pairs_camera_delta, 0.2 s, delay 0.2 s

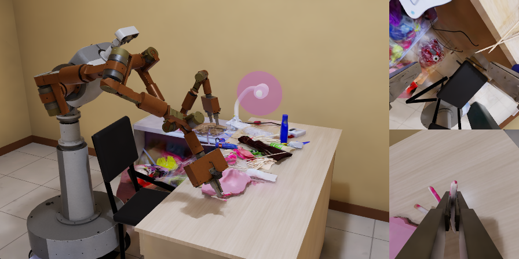R 95 236 1502, 47 88 -3, -72 36 -59, 3. L 113 -46 2353, 22 94 26, 33 18 -92, 84. Camera 824, 0 -94 -34

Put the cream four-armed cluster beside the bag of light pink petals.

R: position x=-3 y=+51 z=+1 rotation rx=+0.0 ry=+0.7 rz=+0.4 grip=-3 | L: position x=+0 y=+0 z=+0
